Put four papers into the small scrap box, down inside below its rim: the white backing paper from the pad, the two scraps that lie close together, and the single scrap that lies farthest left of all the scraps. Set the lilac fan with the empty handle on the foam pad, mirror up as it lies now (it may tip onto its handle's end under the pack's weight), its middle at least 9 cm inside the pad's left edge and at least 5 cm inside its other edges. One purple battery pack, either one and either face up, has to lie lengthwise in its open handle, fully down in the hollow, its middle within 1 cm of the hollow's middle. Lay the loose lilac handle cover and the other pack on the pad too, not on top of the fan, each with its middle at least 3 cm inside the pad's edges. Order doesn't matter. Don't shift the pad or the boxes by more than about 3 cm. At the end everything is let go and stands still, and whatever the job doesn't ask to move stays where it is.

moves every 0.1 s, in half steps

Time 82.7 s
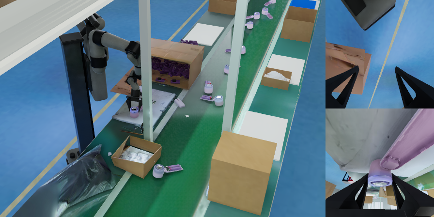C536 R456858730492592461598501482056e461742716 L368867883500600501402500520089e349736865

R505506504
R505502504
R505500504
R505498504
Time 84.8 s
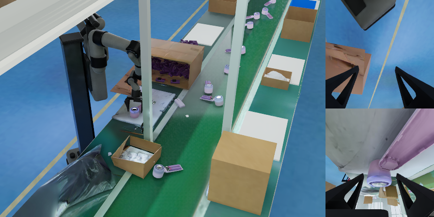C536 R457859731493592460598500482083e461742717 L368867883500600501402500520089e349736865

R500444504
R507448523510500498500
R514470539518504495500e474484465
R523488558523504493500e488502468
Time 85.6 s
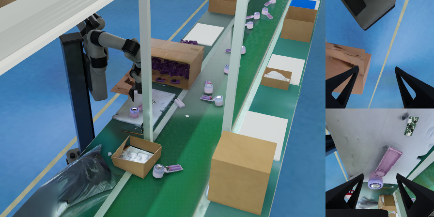C536 R464852748499598482598498480083e457738713 L368867883500600501402500520089e349736865

R521504566527504494500
R523504567527504494500
R528502567527504494500
R528502567527504494500
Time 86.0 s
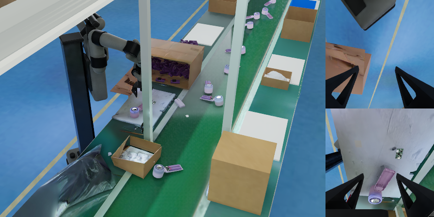C536 R468853762503600501597498477083e458740713 L368867883500600501402500520089e349736865

R524504565527502494500
R523504567527502494500
R525504568527502494500
R524504570527502494500
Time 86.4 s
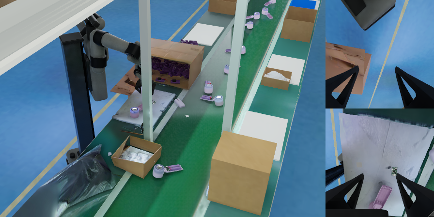C536 R474854775508598520597498474083e460743713 L368867883500600501402500520089e349736865

R524504570525502493500
R523504567525502493500
R524504570527502492500
R525504568527502492500
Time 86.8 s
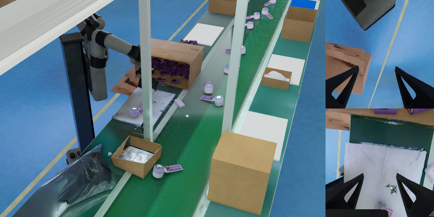C536 R479855791513591539596498472083e464749716 L368867883500600501402500520089e349736865

R525504568525502493500
R524504570525502493500
R523504571527502492500
R522504569527502492500
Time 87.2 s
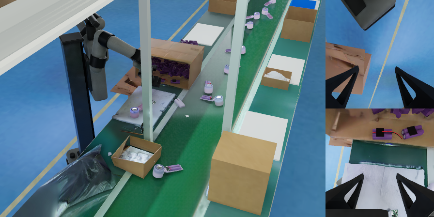C536 R485856804518581555595499470083e468756719 L368867883500600501402500520089e349736865

R522504569527502494500e517536527
R512502542515502496500e510518522
R509500539511500496500
R514500539512502497500
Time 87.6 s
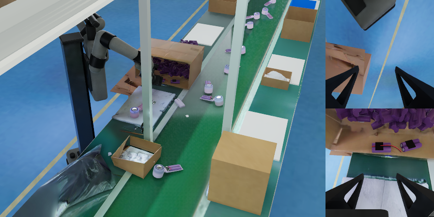C536 R488856813522574564595499469083e470761723 L368867883500600501402500520089e349736865

R514502543514502498500
R508500527507500499500
R506500520
R510500522
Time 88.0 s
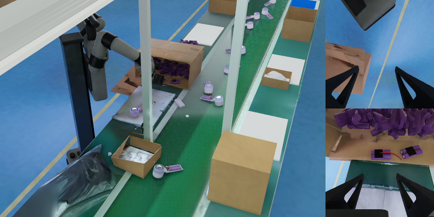C536 R491857819523570567595499468083e471765726 L368867883500600501402500520089e349736865

R508500526
R503502519
R501502513502500501500
R503500512
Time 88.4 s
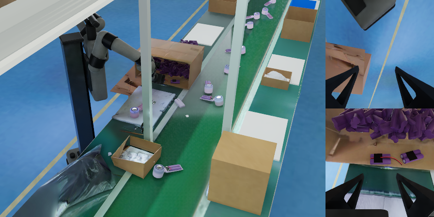C536 R492857822523570568595499468083e472766728 L368867883500600501402500520089e349736865

R505500513
R504498515
R503498512
R499500506
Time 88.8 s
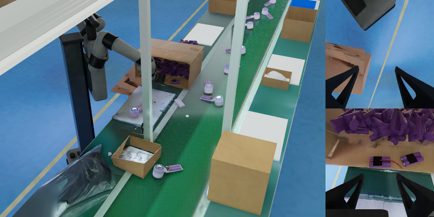C536 R493857824524569568595498468083e472767730 L368867883500600501402500520089e349736865

Re500492509
Re500490509
R499496502
hold
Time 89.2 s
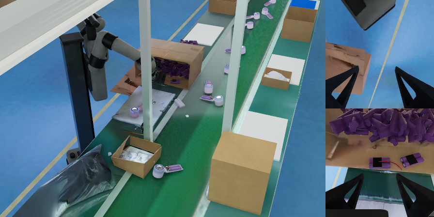C536 R493857825524569568595499468083e473767731 L368867883500600501402500520089e349736865

hold
hold
R505504518
R513506536502496501500
R510506546502494501500
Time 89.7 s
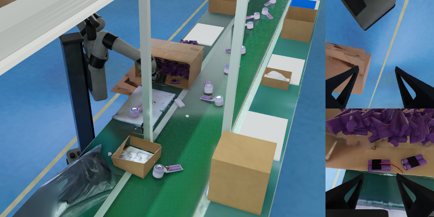C536 R495859828522570568595499469083e473768734 L368867883500600501402500520089e349736865

R509506545
R506510536
R505514528
R502508516502498501492
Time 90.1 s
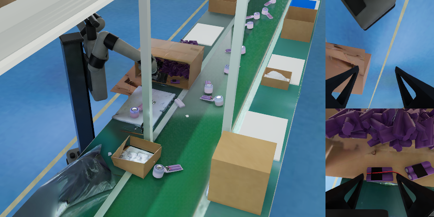C536 R496862834521570569595500470082e474771739 L368867883500600501402500520089e349736865

R500498509502498501492
R500494504500500500485
R503494503501500498485
R503494503501500498485
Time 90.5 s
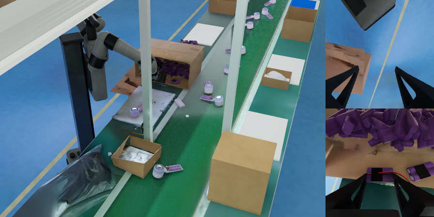C536 R496862834521570569596501470066e474772739 L368867883500600501402500520089e349736865

R502492505501500498485
R503494503501500498492
R501494503500500500492
R497492497500500500492
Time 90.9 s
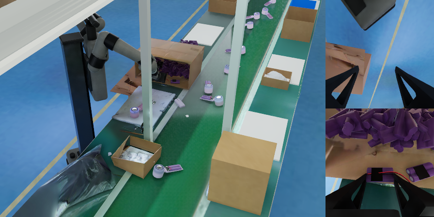C536 R496862834521569569596501471066e474772739 L368867883500600501402500520089e349736865

R494488489
R494488484
R500490480
R505492478
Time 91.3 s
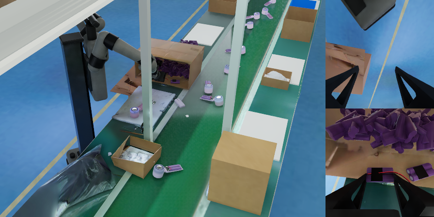C536 R495860834520569570596501471066e474771738 L368867883500600501402500520089e349736865

R500494480
R497496481
R497496481
R500496485e498480499
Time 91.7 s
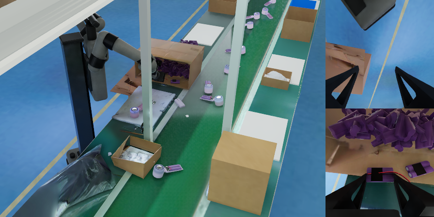C536 R494859832520569569596501471066e473769736 L368867883500600501402500520089e349736865

R501498487e499482502
R502496495
R503496497
R503498497
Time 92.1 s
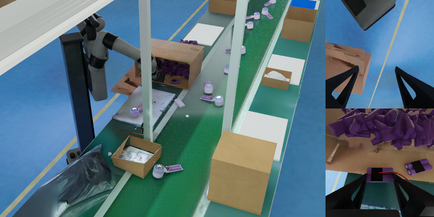C536 R494859831520569569596501471066e473768736 L368867883500600501402500520089e349736865

R503498497
R503498497
hold
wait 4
R490496474
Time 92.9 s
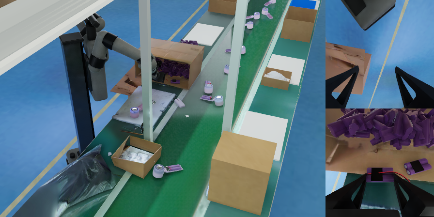C536 R494859830521569569596501471066e473767735 L368867883500600501402500520089e349736865

R478492446
R469494432
R474494430
R468492438
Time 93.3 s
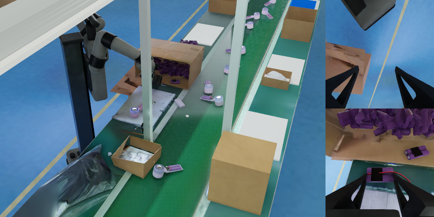C536 R487859819520570569596501471066e471764728 L368867883500600501402500520089e348736865

R460492441
R457494444
R459494445
R461494445
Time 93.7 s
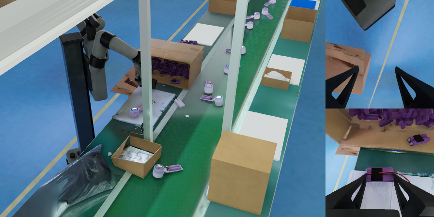C536 R479859807520570569596501471066e469761721 L368867883500600501402500520089e348736865

R465494452
R474494465
R481496474e487504466
R483496479e485512460
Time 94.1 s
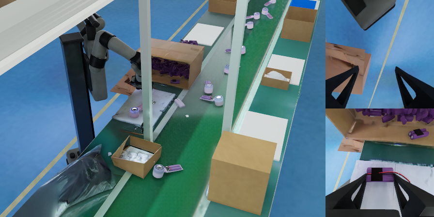C536 R474858800520569569596500471066e466759715 L368867883500600501402500520089e348736865

R480504476
R483502479
R490498489e485518465
R493502495e487526466
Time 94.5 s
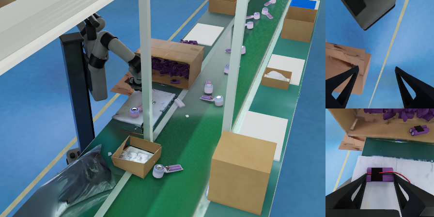C536 R471859798521569569596500471066e464762710 L368867883500600501402500520089e348736865

R494512493
R493512495
R496510498
R498510499
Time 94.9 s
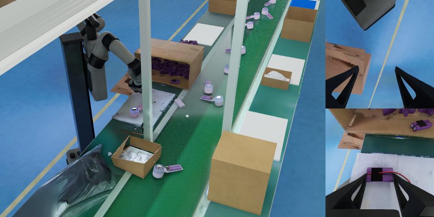C536 R471862796521570568595501470066e463765708 L368867883500600501402500520089e348736865

R498510499e496518489
R497504503e494518489
hold
R495498498
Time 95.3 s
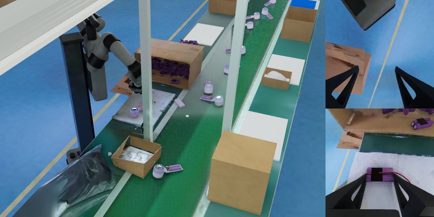C536 R471863796521570569595500470066e463768707 L368867883500600501402500520089e348736865

R495494502
R497496503
hold
R502496501
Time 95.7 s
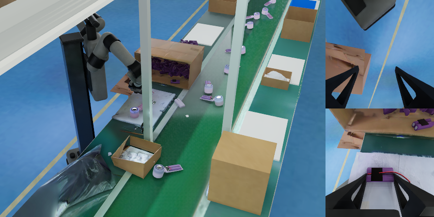C536 R471863796521569569596500471066e463768707 L368867883500600501402500520089e348736865

R502496501
hold
R499496502
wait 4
R500498500501500498519
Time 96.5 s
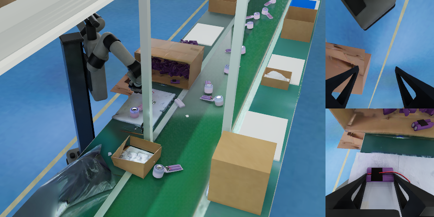C536 R471863797521569569596500471067e463768707 L368867883500600501402500520089e348736865

R500498500501500498519
R500498500500502500514
hold
hold
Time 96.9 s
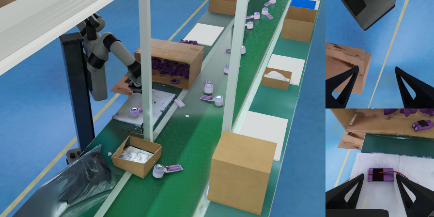C536 R470863797521569569596500471083e463767707 L368867883500600501402500520089e348736865

hold
hold
R502474501
R503448499
R523450503501496498500
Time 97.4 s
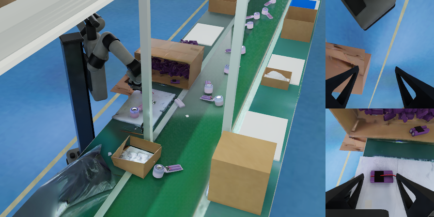C536 R471857798521568570596500471083e462765706 L368867883500600501402500520089e348736865

R545470502499494497500
R558492506498490499500
R568498508498490499500
R571500512498490499500e508504506
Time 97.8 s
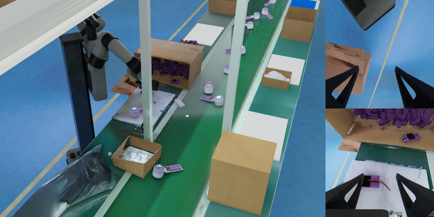C536 R482855799517569571597500477083e462761706 L368867883500600501402500520089e348736865

R562502519498488499500e511510509
R558504517500488500500
R556510512497486501500
R559506515498486499500
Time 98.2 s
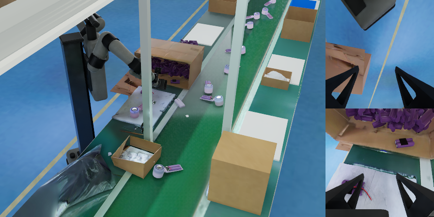C536 R495855802511569572599500484083e465763709 L368867883500600501402500520089e348736865

R564500519501486498500
R561502520500486500500
R560504518500488500500
R554504526500488500500
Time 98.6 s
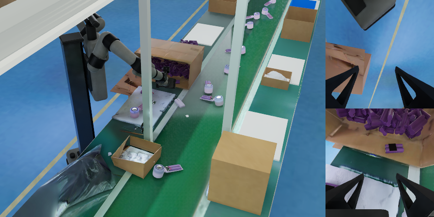C536 R507855805507569572600499491083e468765713 L368867883500600501402500520089e348736865

R548506530498488499500
R537504540500492500500
R524504544
R515508535
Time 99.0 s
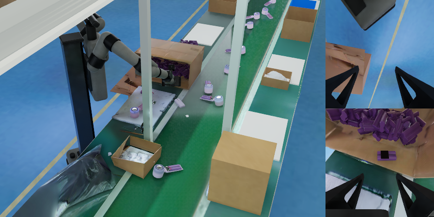C536 R516856812504568573600499495083e471769720 L368867883500600501402500520089e348736865

R509508528
R507504523
R505502519
R503502517
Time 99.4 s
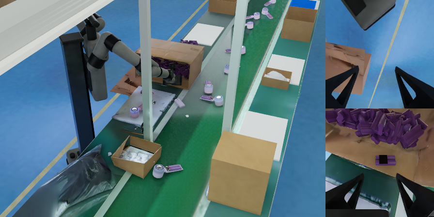C536 R518857817504568573600499496083e472772724 L368867883500600501402500520089e348736865

R505502513
R503502512
R503502512
R504502511
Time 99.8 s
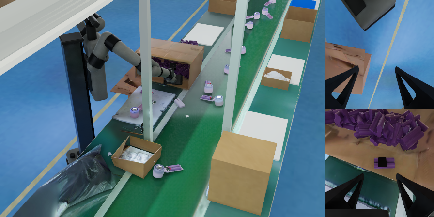C536 R519857819504568573600499496083e473773726 L368867883500600501402500520089e348736865

R502502510
R502502505
hold
hold
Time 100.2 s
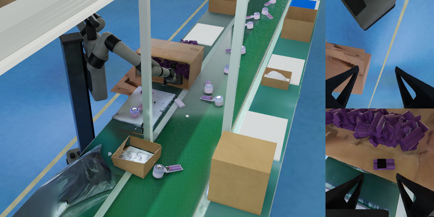C536 R519857820504568573600499496083e473773727 L368867883500600501402500520089e348736865

hold
hold
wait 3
R507500518498498499500
R516504538
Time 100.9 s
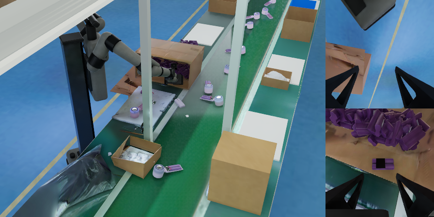C536 R520858820503569572600499496083e473774728 L368867883500600501402500520089e349736865

R515504550500496500500
R506508546
R503514534
R502518525
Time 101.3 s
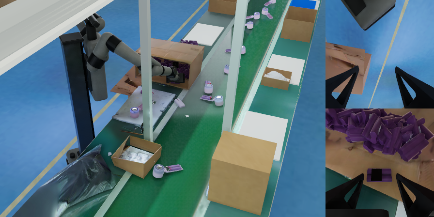C536 R523860829503569572600499498083e474777736 L368867883500600501402500520089e349736865

R501512513
R498502505499500502492
R500496500500500500492
R500496500500500500485
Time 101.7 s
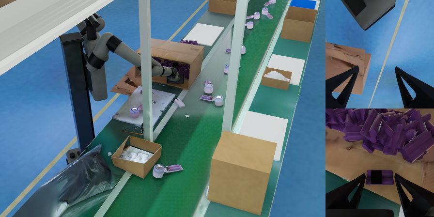C536 R523862830502570571600500498072e474779738 L368867883500600501402500520089e349736865

R500496500500500500485
R502494501500500500485
R500496500500500500485
R500498500500500500492
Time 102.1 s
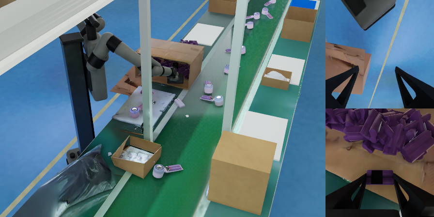C536 R523862830502570571600500498066e474779738 L368867883500600501402500520089e349736865

R500498500500500500492
R496492494500500500492
R495490487
R495484487
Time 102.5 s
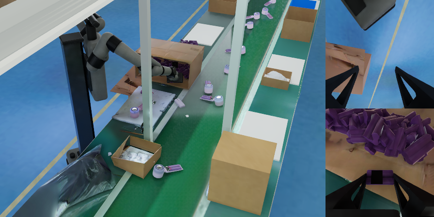C536 R522860830501569572600500499066e474778737 L368867883500600501402500520089e349736865

R500490480
R499492482
R498492486
R497490488
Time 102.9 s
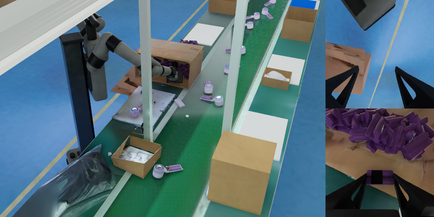C536 R521859828501569572600500499066e474777735 L368867883500600501402500520089e349736865

R498490486
R500494489
R503496493
R502496495
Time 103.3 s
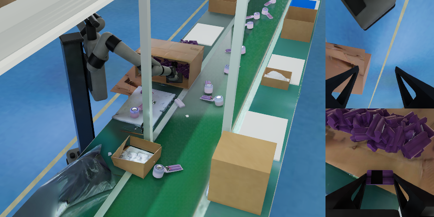C536 R521859827501569572600500499066e474776733 L368867883500600501402500520089e349736865

R502496495
R502496495
R501496498
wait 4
R490496474
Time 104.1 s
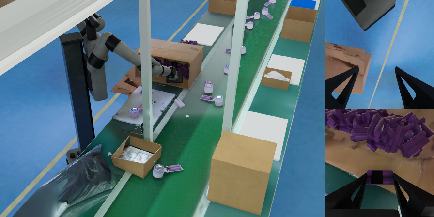C536 R520858826501569572600500498066e474775732 L368867883500600501402500520089e349736865

R479494447
R479496428
R484492427
R482488433501498498490
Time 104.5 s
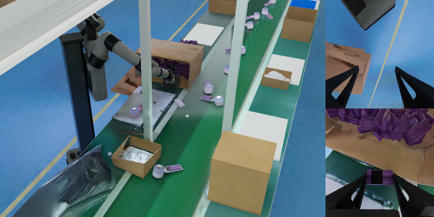C536 R515858814501570571600500499066e472771722 L368867883500600501402500520089e348736865

R478488436500494500490
R477488433500490500490
R475488432500484500490
R473490433499478497490
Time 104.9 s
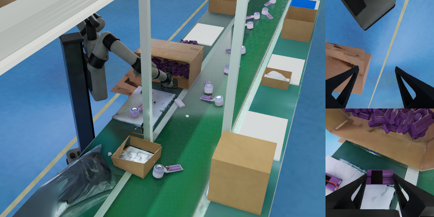C536 R510856801495570572600500507066e468766714 L368867883500600501402500520089e348736865

R473492433499476497490
R470490434500474500490
R471490432498472499490
R471490432498472499490
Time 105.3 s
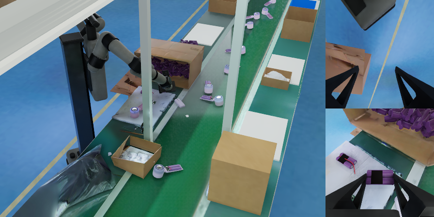C536 R504854789482569570597500525066e464761708 L368867883500600501402500520089e348736865

R471492432498472499490
R471492432498472499490
R472494429498472499490
R473494427498472499490
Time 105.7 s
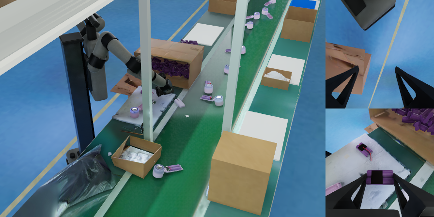C536 R497852777469569565590499544066e461759704 L368867883500600501402500520089e348736865

R471496426498472499490
R469498427497474501490
R469498427497474501490
R467498426497472501490
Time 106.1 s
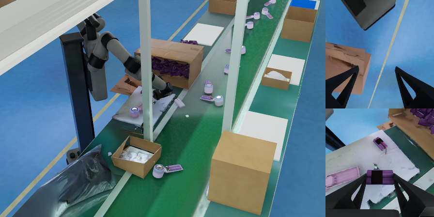C536 R492850766459569560582499558066e459757701 L368867883500600501402500520089e348736865

R467498426497472501490
R473498433496474500490
R478498442496478498490
R481498454498482499490e491502485
